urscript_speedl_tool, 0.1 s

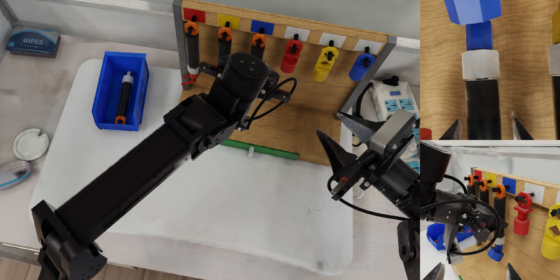R 196 525 260, -67 0 74, 74 4 67, 48. L 87 587 426, 34 45 83, -92 -2 39, 43. Camera 817, 0 91 41, 100 0 0

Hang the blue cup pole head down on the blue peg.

speedl(in_tool([0.000, 0.000, 0.000, 0.00, 0.00, 0.00]), a=5) # right
rq_move(113) # right
speedl(in_tool([-0.008, 0.000, -0.025, -0.01, -0.02, -0.07]), a=5) # left
rq_move(128) # left
